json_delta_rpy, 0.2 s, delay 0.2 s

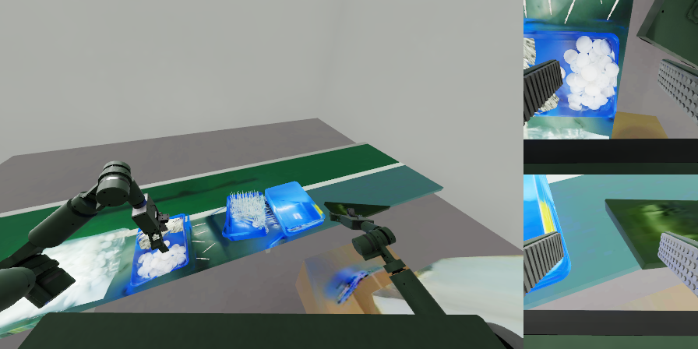R 675 -410 99, 76 1 -66, -2 -100 -4, 85. L 452 377 223, 0 0 -100, -90 -44 0, 85. Base. Camera 108 0 835, 78 0 -63, 0 -100 0

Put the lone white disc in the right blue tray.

{"base": {"forward": 9.6, "left": -0.8, "turn_left": -0.4}}
